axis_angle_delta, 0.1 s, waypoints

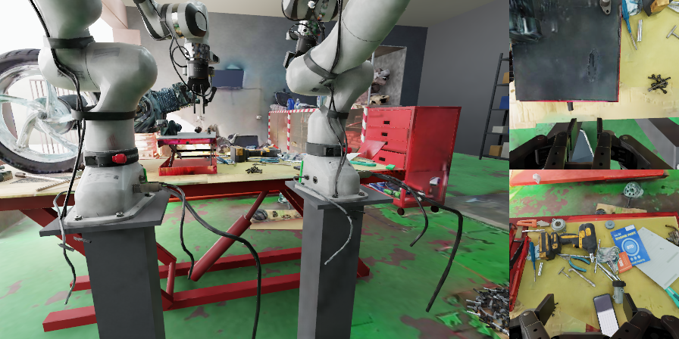R 349 -352 384, 46 1 -89, -1 -100 -2, 90. L 286 74 250, 3 2 -100, -6 -100 -2, 30. Camera -685 87 233, 95 -22 -22, -23 -97 0

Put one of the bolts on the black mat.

left position: -0.1 -2.2 -0.4; rotation: -0.67 0.73 0.13 1.6; gripper: 3.0
